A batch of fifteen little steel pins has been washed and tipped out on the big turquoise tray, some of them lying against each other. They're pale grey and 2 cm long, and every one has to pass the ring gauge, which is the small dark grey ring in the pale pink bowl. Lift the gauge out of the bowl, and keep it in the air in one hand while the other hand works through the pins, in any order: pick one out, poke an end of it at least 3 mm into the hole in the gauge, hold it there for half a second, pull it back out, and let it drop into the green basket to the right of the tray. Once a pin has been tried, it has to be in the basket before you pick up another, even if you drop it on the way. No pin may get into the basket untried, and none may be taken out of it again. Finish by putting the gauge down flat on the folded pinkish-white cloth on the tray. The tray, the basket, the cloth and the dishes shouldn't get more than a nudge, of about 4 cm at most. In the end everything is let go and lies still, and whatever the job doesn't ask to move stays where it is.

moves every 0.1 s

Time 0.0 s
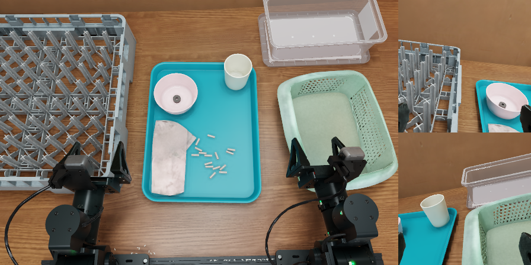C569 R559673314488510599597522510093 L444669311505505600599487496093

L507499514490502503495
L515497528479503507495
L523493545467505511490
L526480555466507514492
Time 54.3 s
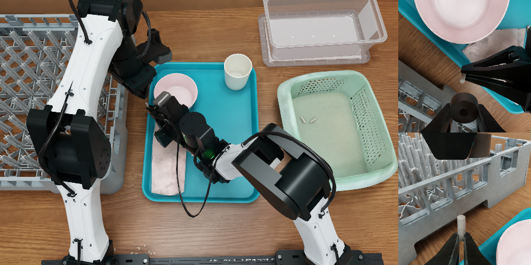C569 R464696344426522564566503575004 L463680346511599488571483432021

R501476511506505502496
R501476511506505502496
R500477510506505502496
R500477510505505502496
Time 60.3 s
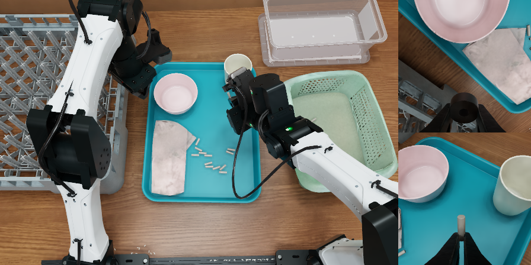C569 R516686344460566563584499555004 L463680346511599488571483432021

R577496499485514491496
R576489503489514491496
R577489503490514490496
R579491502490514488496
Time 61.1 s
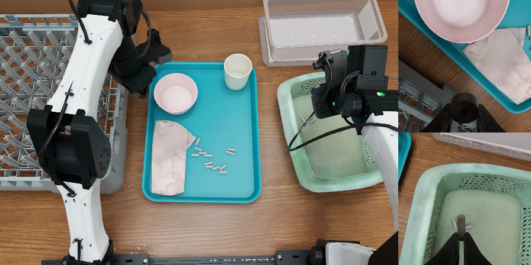C569 R568677343498585553597489521004 L463680346511599488571483432021

R493537492486495495511
R484537491487493498507
R488532491489495499500
R497528490490499499500
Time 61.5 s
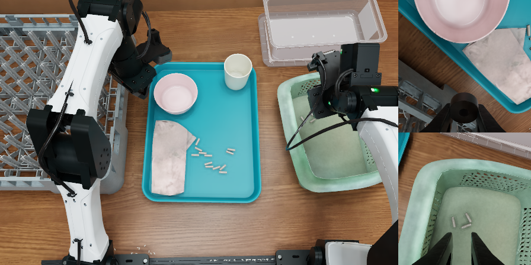C569 R567679343500587550596485525015 L463680346511599488571483432021

R498528490490499499500
R498527490490499499500
R499527490490500499500
R499522493492500500500
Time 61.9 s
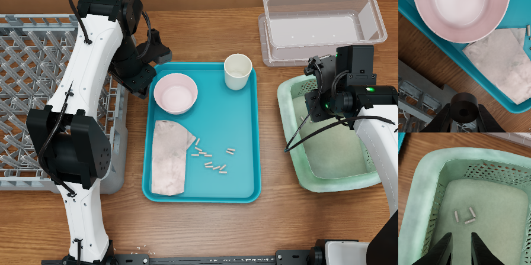C569 R567683341500589546595486526015 L463680346511599488571483432021

R500513496496500500500
R500505498
hold
hold
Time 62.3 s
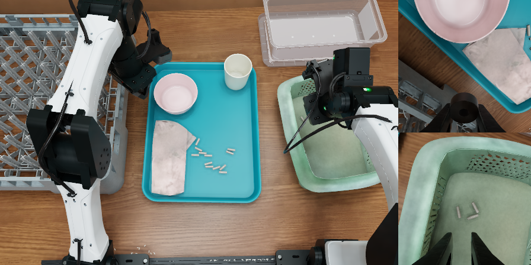C569 R567686340500591542595487527015 L463680346511599488571483432021

hold
R483501495496492496500
R466502488493483492500
R445502483490472489507
R435498483490465487507
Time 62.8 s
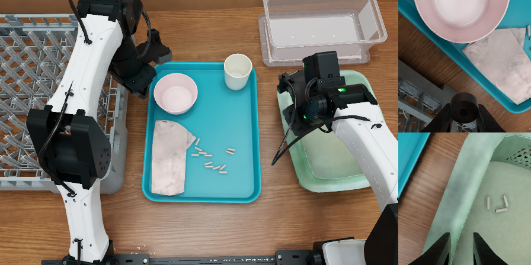C569 R553689333499596530586485549019 L463680346511599488571483432021

R430501485490461487505
R429506487491460489500
R431516486490460491500
R432523486490461494500
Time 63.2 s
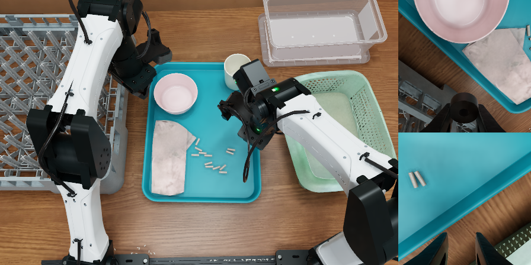C569 R528695325501599514553487584022 L463680346511599488571483432021

R433528485490461496500
R432530483489461499500
R443529487490468501495
R454529490492475503495
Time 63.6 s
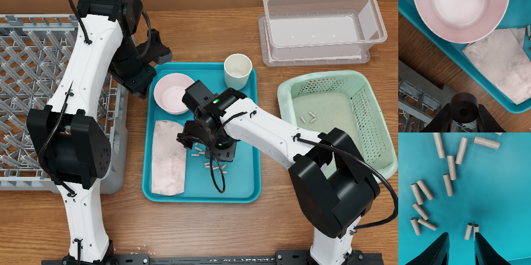C569 R510708318505600502516497599019 L463680346511599488571483432021

R472521497496485504500
R482514502498492505500
R488507505500497505500
R491507503499499504500
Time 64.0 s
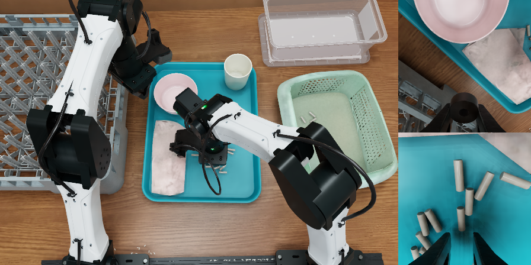C569 R506714318504600501507499600018 L463680346511599488571483432021

R493507502499499503500
R495507500498499503500
R495505500498500503500
R496504499498500503500
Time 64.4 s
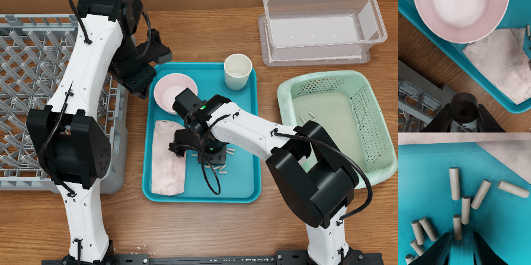C569 R505715318503600501506499600018 L463680346511599488571483432021

R497503498
R497503498
R497502498
R497502499
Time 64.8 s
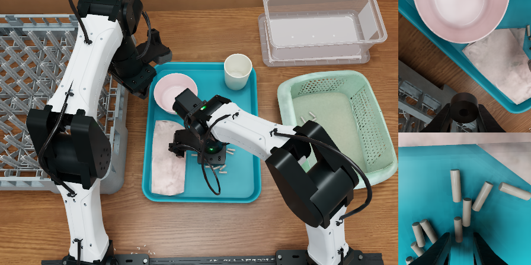C569 R505716318502600500506499600018 L463680346511599488571483432021

R498502499
R499502499
hold
hold
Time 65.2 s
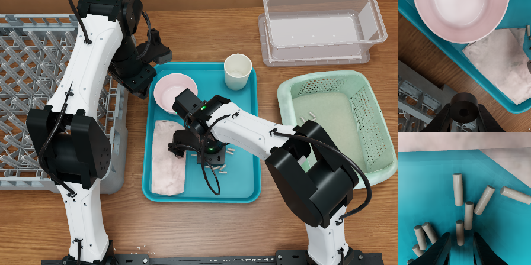C569 R504716318501600500506500600018 L463680346511599488571483432021

R499501499500500500482
R500501499500500500482
R501501499499500499495
R502501499
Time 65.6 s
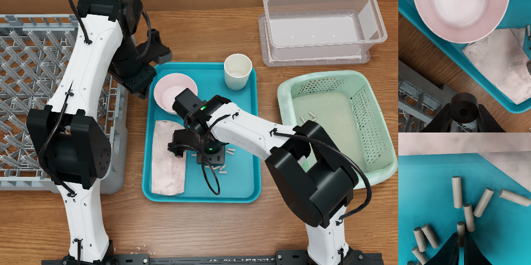C569 R504716318500600500506500600004 L463680346511599488571483432021

hold
R500497501501500500496
R498492502502500501496
R497485503504500503496
R496477506505500505496
R495465506507502506496
R493453508509503508496
R485449516517510518496
R478452522523516527496
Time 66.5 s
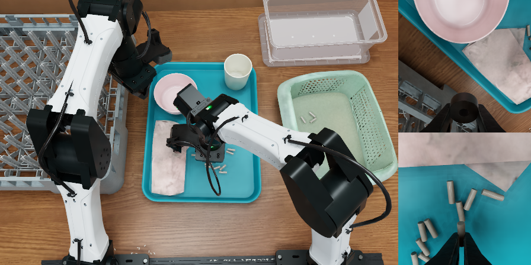C569 R500708321489599511510490599004 L463680346511599488571483432021

R477460522523521533496
R480467518520523534496
R482472516516522536496
R483473515514522537496
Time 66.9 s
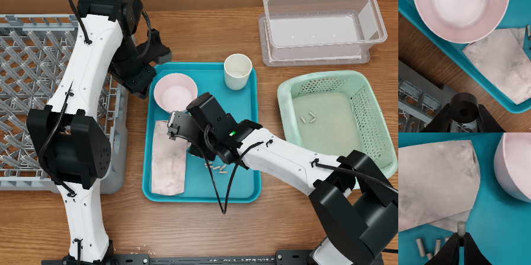C569 R492702329457581540535474590004 L463680346511599488571483432021

R483472515512520539496
R483472516511519541496
R481473517509516542496
R480480517506513542496
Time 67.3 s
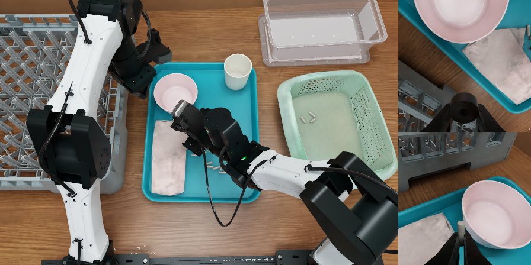C569 R484691336434541563560479577004 L463680346511599488571483432021

R473496520501509536496
R465503523499507531496
R457500525497505521496
R453488528499504514496
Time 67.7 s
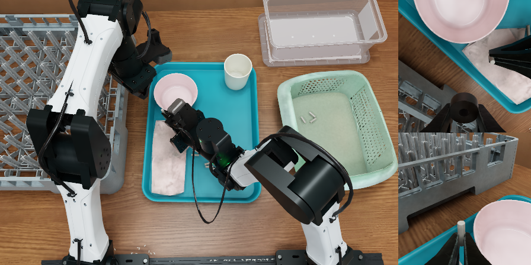C569 R472697341428524565566496575004 L463680346511599488571483432021

R465473523501504510496
R477469516502505507496
R489475511501505506496
R494476510502505506496
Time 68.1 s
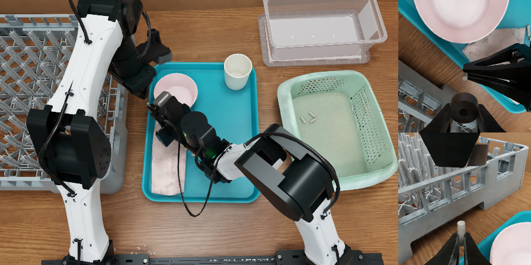C569 R465695344427522565566498575004 L463680346511599488571483432021

R496478509502505505496
R496478509502505505496
R496478509502505505496
R496477509503504505496
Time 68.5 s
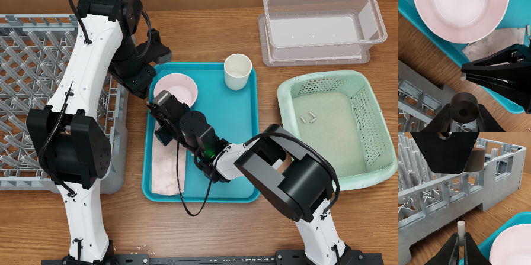C569 R465694345428521566567499574004 L463680346511599488571483432021

R497480507502503505496
R499485505502502503496
R499487503502501502496
R499489501
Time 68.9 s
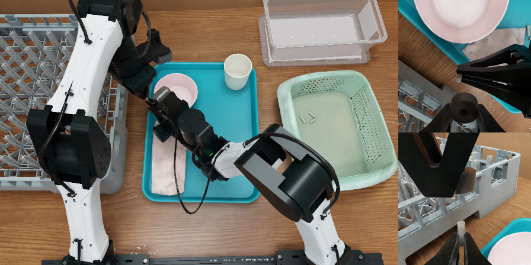C569 R465692346429519568569500572004 L463680346511599488571483432021

R499490500
R499492500
R500494500
R500498500
